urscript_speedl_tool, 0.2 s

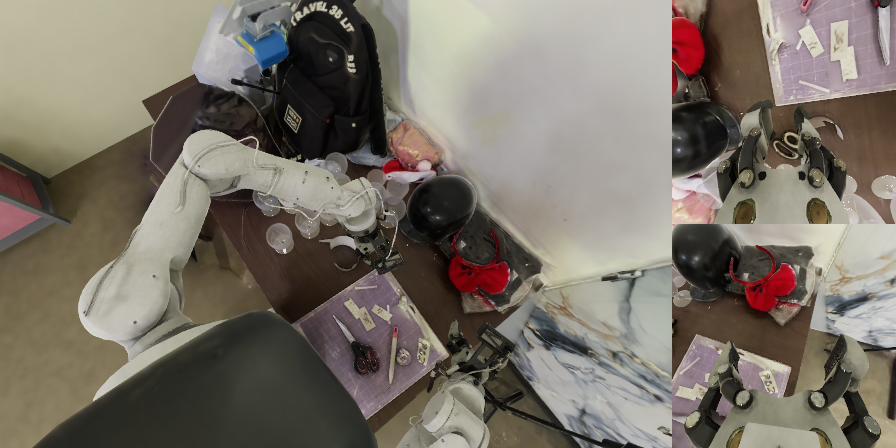R 347 822 -11, 52 57 64, 78 -1 -62, 120. L 121 892 194, 35 83 -43, -89 15 -42, 28. Camera 997, 0 95 33, 100 0 0

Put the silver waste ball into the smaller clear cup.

speedl(in_tool([0.000, 0.000, 0.000, 0.00, 0.00, 0.00]), a=5) # right
rq_move(0) # right
speedl(in_tool([0.121, -0.055, 0.149, -0.04, 0.31, 0.78]), a=5) # left
rq_move(195) # left
